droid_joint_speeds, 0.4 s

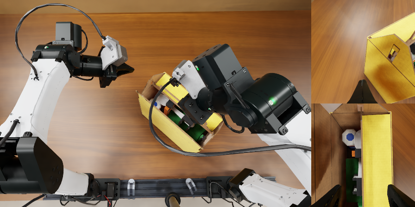R joints 36 78 90 -76 -3 -9, 234 -62 283, 31 30 -90, 71 -71 1, 51. L joints 0 98 80 -54 58 67, 354 101 225, 15 -85 -50, -98 -19 3, 0. Camera 61 29 791, 31 -1 -95, -2 -100 0

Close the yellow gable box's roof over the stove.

[0.11, -0.02, 0.41, -0.28, 0.08, 0.09, 0.00, 0.00, 0.00, 0.00, 0.00, 0.00, 0.00, 1.00]
